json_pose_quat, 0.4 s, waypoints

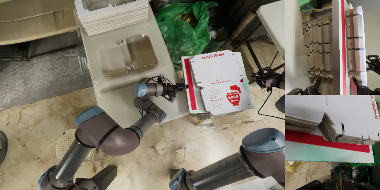R 730 -673 92, 54 34 -77, 81 5 59, 11. L 637 -250 67, 19 -91 -38, 4 -38 92, 57. Camera 325 -28 1036, 26 4 -96, 4 -100 -3
{"right": {"position": [0.730, -0.673, 0.092], "rotation": [0.101, 0.606, 0.719, 0.325], "gripper": 0.011}, "left": {"position": [0.637, -0.250, 0.067], "rotation": [0.552, 0.828, 0.069, 0.066], "gripper": 0.057}}

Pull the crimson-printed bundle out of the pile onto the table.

{"right": {"position": [0.726, -0.674, 0.057], "rotation": [0.063, 0.617, 0.679, 0.392], "gripper": 0.000}, "left": {"position": [0.642, -0.279, 0.062], "rotation": [0.550, 0.829, 0.070, 0.067], "gripper": 0.049}}
